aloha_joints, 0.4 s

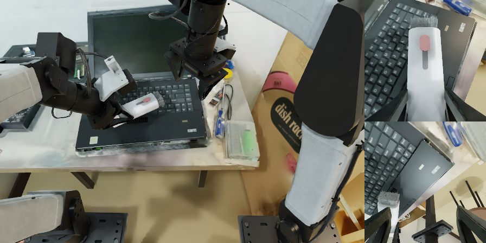R joints 33 108 103 -85 -8 78, 280 -14 190, -7 13 -99, -70 -71 -4, 75. L joints 2 68 40 -39 33 54, 252 145 125, 34 -54 -77, -86 -52 -2, 40. Camera -85 -3 570, 57 1 -82, 2 -100 0
[0.026, 1.184, 0.706, -0.689, 0.580, 0.941, 0.41, 0.582, 1.883, 1.802, -1.478, -0.147, 1.360, 0.76]

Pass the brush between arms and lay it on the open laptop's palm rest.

[0.017, 1.201, 0.707, -0.711, 0.591, 0.949, 0.34, 0.641, 2.011, 1.888, -1.427, -0.270, 1.594, 0.75]
